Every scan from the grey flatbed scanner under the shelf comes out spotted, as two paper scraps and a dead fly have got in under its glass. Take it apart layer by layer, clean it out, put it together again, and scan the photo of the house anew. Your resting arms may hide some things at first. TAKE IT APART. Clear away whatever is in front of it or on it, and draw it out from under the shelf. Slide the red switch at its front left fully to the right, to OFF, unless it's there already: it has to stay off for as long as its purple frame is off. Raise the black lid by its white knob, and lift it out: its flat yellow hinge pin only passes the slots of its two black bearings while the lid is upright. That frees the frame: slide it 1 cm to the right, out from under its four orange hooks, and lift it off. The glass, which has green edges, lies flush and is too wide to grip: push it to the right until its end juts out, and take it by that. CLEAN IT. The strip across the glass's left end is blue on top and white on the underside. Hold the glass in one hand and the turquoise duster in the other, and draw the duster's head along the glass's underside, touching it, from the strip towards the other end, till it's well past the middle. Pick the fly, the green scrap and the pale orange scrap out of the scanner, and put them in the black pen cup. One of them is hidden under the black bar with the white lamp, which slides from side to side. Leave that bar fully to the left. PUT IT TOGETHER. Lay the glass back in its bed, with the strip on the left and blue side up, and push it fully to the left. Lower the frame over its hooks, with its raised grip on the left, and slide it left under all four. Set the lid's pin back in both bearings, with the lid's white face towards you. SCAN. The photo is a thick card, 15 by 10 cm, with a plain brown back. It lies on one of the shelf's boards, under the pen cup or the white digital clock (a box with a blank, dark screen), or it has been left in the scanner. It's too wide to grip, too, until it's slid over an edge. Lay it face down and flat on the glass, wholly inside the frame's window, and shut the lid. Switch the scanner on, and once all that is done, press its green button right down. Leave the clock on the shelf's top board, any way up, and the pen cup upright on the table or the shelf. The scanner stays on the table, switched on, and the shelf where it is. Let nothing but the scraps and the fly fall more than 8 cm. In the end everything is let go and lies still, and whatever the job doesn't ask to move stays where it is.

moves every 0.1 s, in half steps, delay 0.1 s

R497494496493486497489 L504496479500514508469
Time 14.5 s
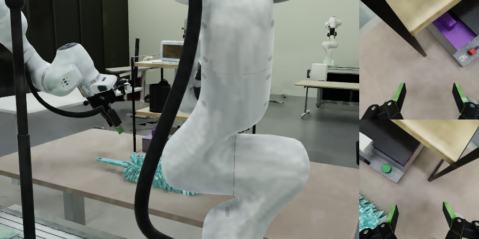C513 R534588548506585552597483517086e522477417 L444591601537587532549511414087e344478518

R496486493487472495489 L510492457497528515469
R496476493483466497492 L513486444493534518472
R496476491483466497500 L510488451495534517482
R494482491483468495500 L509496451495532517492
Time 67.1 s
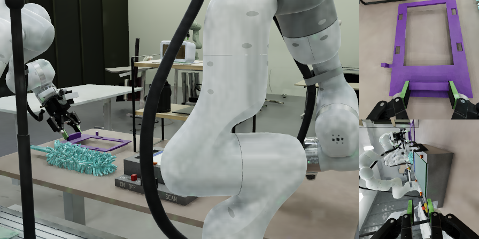C513 R536589511411519541518598494029e539482439 L394608641556577469452500412071e378497560

R487530505501502506500 L500516502
R493520504 L501512504
R496514503501502504500 L500508502e489498504
R496512503 L503508504e489496504
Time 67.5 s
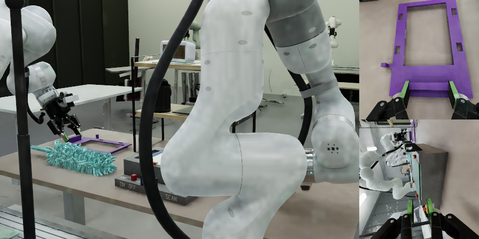C513 R534593512411516542515599493029e538484449 L394611641556577469452500412071e378498561

R496514503 L498506502
R495516503500502502500 L498504500
R495512503 L500506500
R498510500501502504500 L500504500
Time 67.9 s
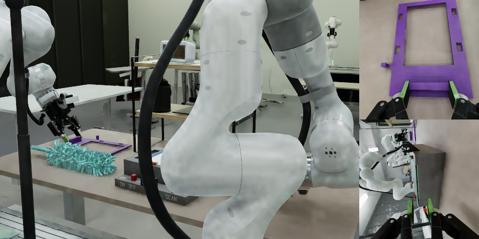C513 R533596512411515543513599493029e537486453 L394612641556577470452500412071e377498561

hold
hold
hold
hold
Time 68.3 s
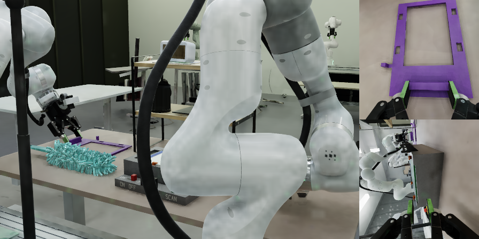C513 R533597512411514543512599493029e538487455 L394613641556577470452500412071e377498561

hold
L500500502500500500516
L500500500500500500516
L500500500500500500516
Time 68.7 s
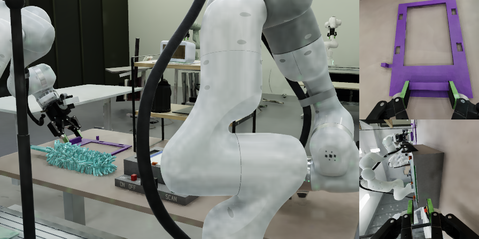C513 R533597512411514543512599494029e538487455 L394613641556577470452500412076e377498561

L500500500500500500511
L487466505
L471430510500498502500
L493414477500484508500e430432428
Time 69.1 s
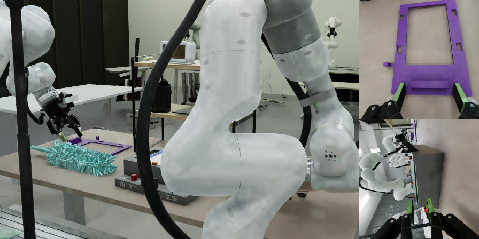C513 R533597512411514543512599494029e538487455 L391606643556578471453500412087e372494557

L527428441501472514500e397410386
L550460425503472516500
L540472437503476516500
L527472452501478514500
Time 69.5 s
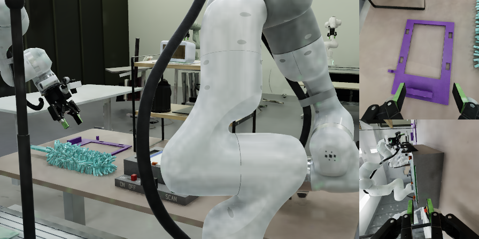C513 R533597512411514543512599494029e538487455 L398595632552583482471497404087e351483540

L532468449502478512500
L532472447503478514500
L534474448503478514500
L537474450503478514500
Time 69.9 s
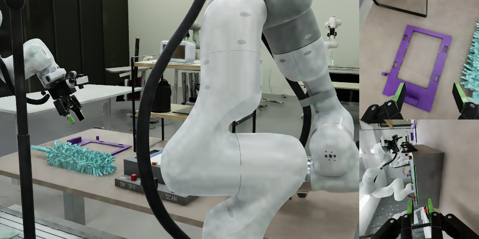C513 R533597512411514543512599494029e538487455 L406588621548587490487496401087e330481530

L535474450503478514500
L534474448503478514500
L537476450502476512500
L539480449502476512500
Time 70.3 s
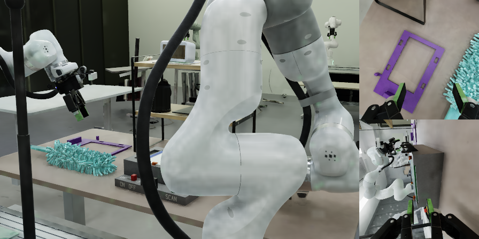C513 R533597512411514543512599494029e538487455 L414583610541591498505496400087e325481521

L539480449502478512500
L541482451500478512500
L541484451500476512500
L543488449500478512500
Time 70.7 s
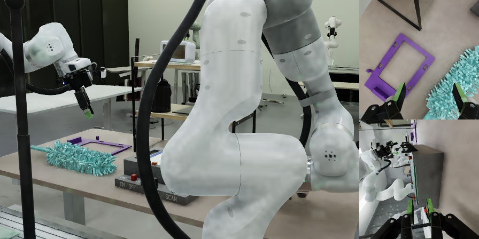C513 R533597512411514543512599494029e538487455 L423580600533594504522496402087e325481514

L524490469502488508500
L523492471499486506500
L532494465498480509500
L552492447498478513500
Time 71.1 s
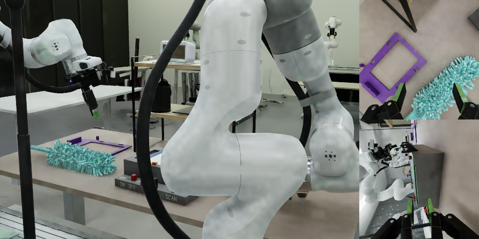C513 R533597512411514543512599494029e538487455 L430578591527596506534496406087e328480511

L535494470500486508500
L528498478499486506500
L536500466497480507500
L556500446496480509500
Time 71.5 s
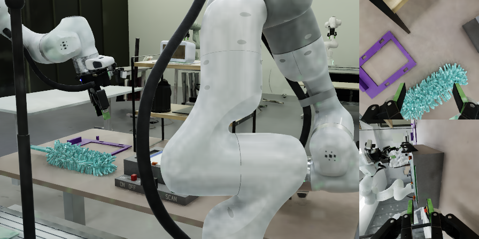C513 R533597512411514543512599494029e538487455 L438578583521597507546496411087e332480511

L537500470497488507500
L530502478497486507500
L538502466497480507500
L559504449498480509500
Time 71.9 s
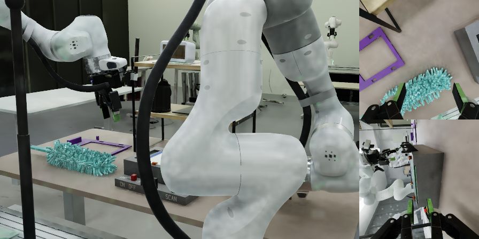C513 R533597512411514543512599494029e538487455 L446578575516599506557496418087e338479512

L539502472499488506500
L532502477497488507500
L538500466495480507500
L557504448496480509500
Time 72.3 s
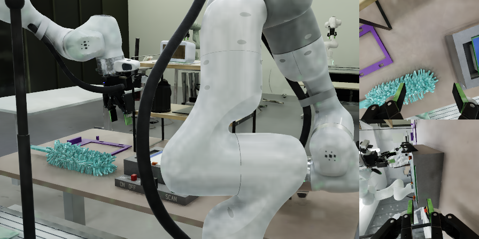C513 R533597512411514543512599494029e538487455 L454579568510599505567496426087e345478514

L539504470499488504500
L534502475499486504500
L538500468497482507500
L552504453496482509500
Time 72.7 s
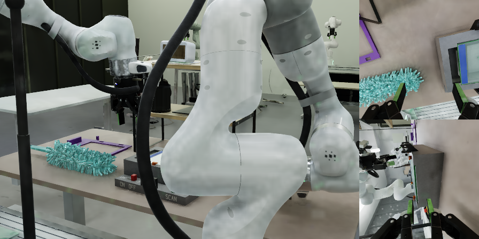C513 R533597512411514543512599494029e538487455 L463580560506600503575497434087e352479517

L541504471497486507500
L523508485498490502500
L517512484500492502500
L519516482500494502500
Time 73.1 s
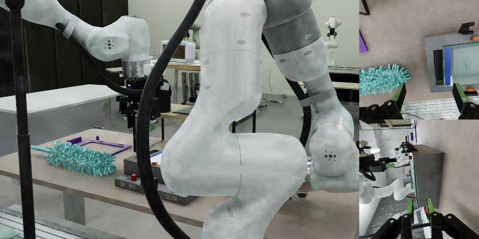C513 R533597512411514543512599494029e538487455 L469582554502600501581499441087e358479520

L520514488500494502500
L515508493
L511508492500498502500
L511506492500496502500
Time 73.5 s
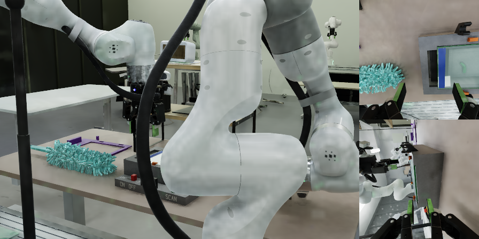C513 R533597512411514543512599494029e538487455 L472584552501600500582499443087e361480522

L511508494
L511506494500496502500
L507504494
L505500497
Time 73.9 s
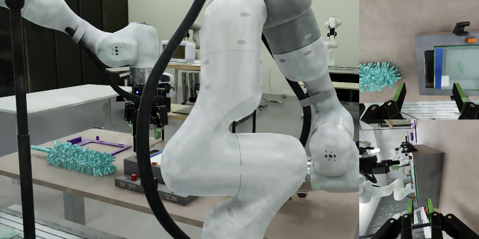C513 R533597512411514543512599494029e538487455 L474586551500600499584500446087e363480522

hold
hold
hold
hold
hold
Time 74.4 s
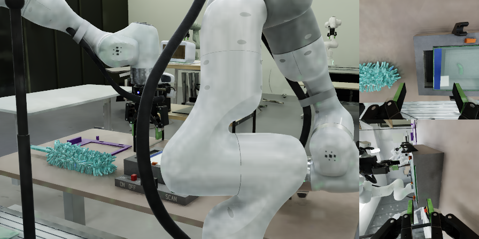C513 R533597512411514543512599494029e538487455 L474586551500600500584500446087e364480523

hold
hold
hold
L500508500500500500460
L500514502500500500460
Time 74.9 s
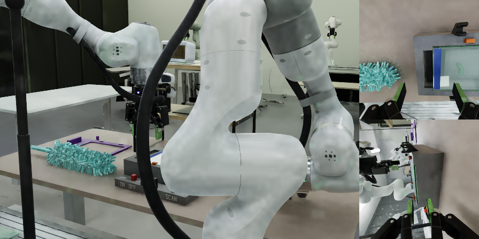C513 R533597512411514543512599494029e538487455 L474586550500600500584500446084e364481523

L502518502500500500460
L502516502502500498460
L500514502502500498460
L500516502500500500460
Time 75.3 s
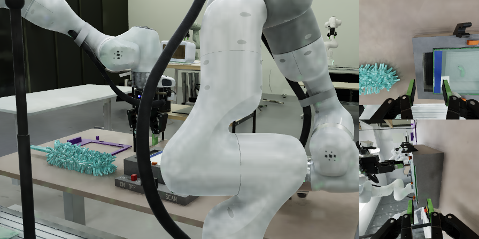C513 R533597512411514543512599494029e538487455 L474589551500600500584500446044e365481524

L500516502500500500460
L505516503500502500466
L502516502500500498476
L500520500500500498487
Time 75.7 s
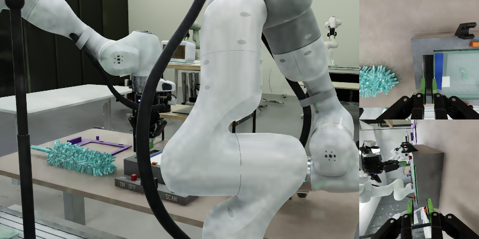C513 R533597512411514543512599494029e538487455 L475592551499600500584500445003e367481524

L500522500
L500522500
L500520502
L500520502
